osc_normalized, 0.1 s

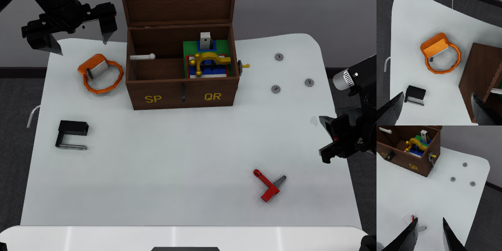R 231 -244 221, 64 30 -71, 43 -90 0, 30. L 449 200 158, 10 1 -100, 23 -97 2, 87. Camera 5 2 691, 43 -2 -90, -5 -100 0

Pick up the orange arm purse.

[0.000, 0.000, 0.000, 0.000, 0.000, 0.000, 0.32, 0.056, 0.022, -0.071, -0.009, 0.021, 0.112, -1.00]
